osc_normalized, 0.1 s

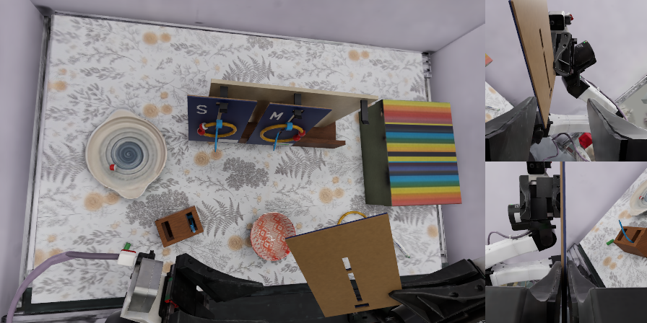R 171 -94 336, 41 90 16, 66 -18 -73, 4. L 172 134 345, 37 -83 41, -65 7 75, 44. Camera 315 218 702, 12 -19 -97, -1 -98 19

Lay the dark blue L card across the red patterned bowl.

[-0.020, 0.002, 0.009, 0.009, 0.020, 0.028, 1.00, 0.000, 0.000, 0.000, 0.000, 0.000, 0.000, 0.04]
